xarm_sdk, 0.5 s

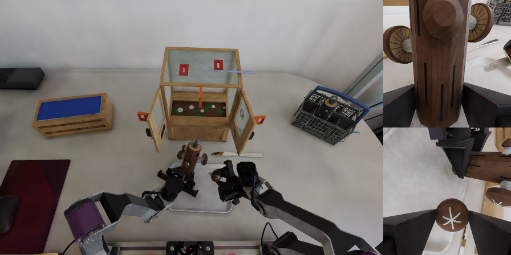R 256 -108 75, 51 52 -69, 69 22 68, 46. L 289 9 45, 75 -43 -50, -50 -87 0, 51. Camera 5 1 848, 52 -1 -85, -1 -100 1
right.set_servo_cartesian([255.6, -107.7, 74.8, 135.1, -14.5, 121.9])
right.set_gripper_position(448)
left.set_servo_cartesian([289.0, 8.5, 44.9, -179.7, -59.7, -30.1])
left.set_gripper_position(503)

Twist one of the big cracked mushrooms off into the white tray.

right.set_servo_cartesian([256.0, -111.3, 50.7, 138.3, -14.3, 122.2])
right.set_gripper_position(418)
left.set_servo_cartesian([287.0, 7.6, 43.9, -179.4, -59.5, -30.8])
left.set_gripper_position(100)
